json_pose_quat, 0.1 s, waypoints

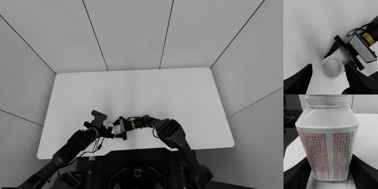R 257 144 25, -20 95 -25, 98 21 -2, 62. L 257 157 158, 45 -20 -87, -43 -90 -1, 62. Camera 70 -16 920, 44 -3 -90, -3 -100 2
{"right": {"position": [0.257, 0.144, 0.025], "rotation": [0.482, -0.503, -0.609, -0.380], "gripper": 0.062}, "left": {"position": [0.257, 0.157, 0.158], "rotation": [0.052, 0.943, -0.213, 0.250], "gripper": 0.062}}

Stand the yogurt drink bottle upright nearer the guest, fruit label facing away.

{"right": {"position": [0.260, 0.143, 0.027], "rotation": [0.480, -0.505, -0.608, -0.381], "gripper": 0.030}, "left": {"position": [0.258, 0.155, 0.154], "rotation": [0.104, 0.884, -0.382, 0.248]}}
